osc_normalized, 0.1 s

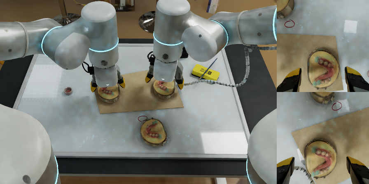R 766 -96 34, 0 0 -100, 26 97 0, 119. L 749 128 33, 1 0 -100, -6 100 0, 100. Camera 62 29 838, 64 -2 -77, -3 -100 0

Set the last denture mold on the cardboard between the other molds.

[0.001, 0.000, 0.005, 0.000, 0.000, 0.000, -0.79, -0.005, 0.007, 0.001, 0.000, 0.000, 0.000, -0.51]
